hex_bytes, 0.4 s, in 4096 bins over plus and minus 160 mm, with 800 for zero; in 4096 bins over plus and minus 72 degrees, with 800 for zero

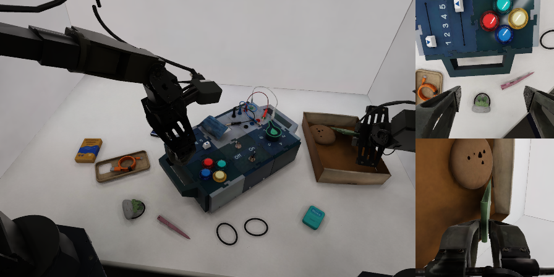R 428 517 511, 18 67 72, 16 -74 65, 9. L -68 396 351, 10 99 12, 47 5 -88, 70. Camera 586, 0 72 69, 100 0 0

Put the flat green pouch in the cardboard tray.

8007C38A884A7FA8096D180080080080080080001B
